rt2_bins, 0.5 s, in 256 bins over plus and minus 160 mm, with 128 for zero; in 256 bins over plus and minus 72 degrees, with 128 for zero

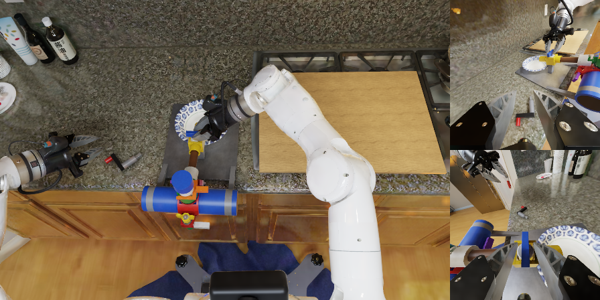R 547 148 141, -7 79 -60, 97 -9 -22, 28. L 491 420 192, 61 -62 -49, -77 -60 -19, 33. Camera -12 0 1031, 49 6 -87, 0 -100 -7

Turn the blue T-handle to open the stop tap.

0 128 128 128 128 128 128 172 128 128 128 128 128 128 157
